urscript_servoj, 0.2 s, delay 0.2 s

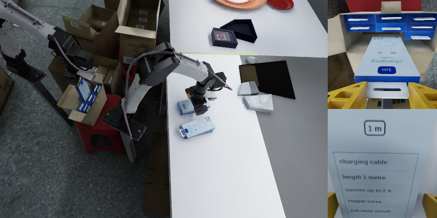R joints -45 114 79 -54 0 -1, 258 -564 34, 0 0 -100, -69 -73 0, 86. L joints -77 107 76 -62 0 0, 75 -5 68, -1 6 -100, -97 -23 -1, 40. Camera -275 -604 865, 46 17 -87, 47 -88 7
servoj([-0.7786, 1.9982, 1.3703, -0.9506, 0.0069, -0.0216]) # right
rq_move(22) # right
servoj([-1.3469, 1.8639, 1.3222, -1.0885, 0.0015, -0.0013]) # left
rq_move(147) # left

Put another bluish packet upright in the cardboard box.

rq_move(53) # right
servoj([-1.3466, 1.8770, 1.2748, -1.0269, 0.0020, -0.0014]) # left
rq_move(161) # left
